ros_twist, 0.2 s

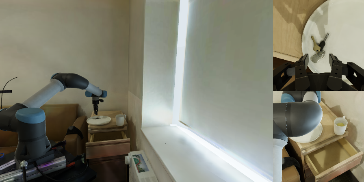R 718 447 77, 0 0 -100, -38 -93 0, 46. Camera -208 -836 540, 79 60 -13, 60 -80 2

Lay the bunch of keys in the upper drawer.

twist: {linear: {x: 0.023, y: -0.007, z: -0.056}, angular: {x: 0.00, y: 0.00, z: 0.00}}
gripper: {position: 0.046}
